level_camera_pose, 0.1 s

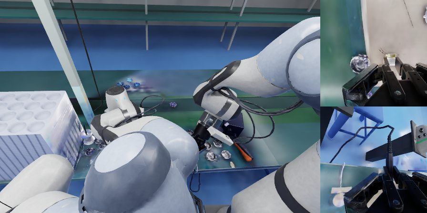R 143 649 333, -50 66 -56, -76 -64 -7, 16. L -156 720 466, 0 100 2, 6 2 -100, 20. Camera 742, 3 70 71, 100 -4 0
R536662333450566444424436493016 L461680367500600502506502400020

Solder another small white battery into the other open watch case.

R536662333450566444424436493000 L468674368500600500502500400000
